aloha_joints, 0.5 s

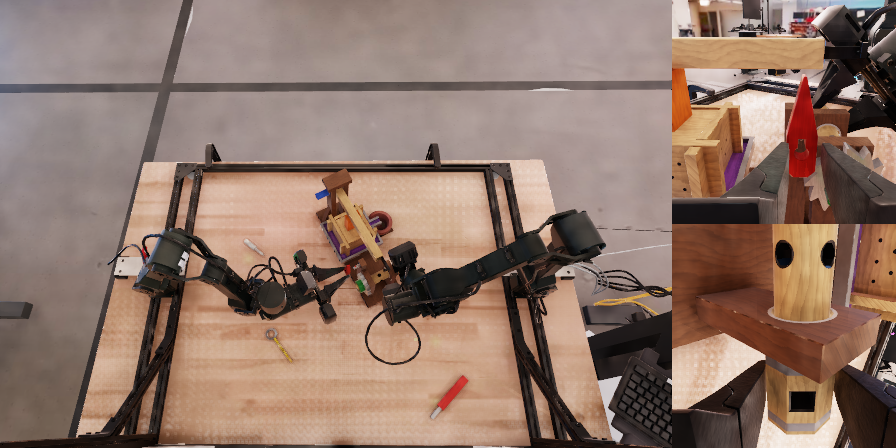R joints 16 100 53 -37 44 -14, 37 -142 78, 65 27 -71, 63 34 70, 32. L joints -13 122 38 79 -41 -3, 6 2 118, 46 -89 -5, -89 -46 0, 16. Camera -298 5 1043, 43 1 -90, 1 -100 -1
[-0.226, 2.127, 0.670, 1.372, -0.714, -0.048, 0.20, 0.279, 1.746, 0.928, -0.648, 0.770, -0.239, 0.40]

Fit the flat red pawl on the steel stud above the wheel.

[-0.214, 2.137, 0.692, 1.363, -0.699, -0.042, 0.00, 0.280, 1.746, 0.932, -0.645, 0.769, -0.241, 0.24]
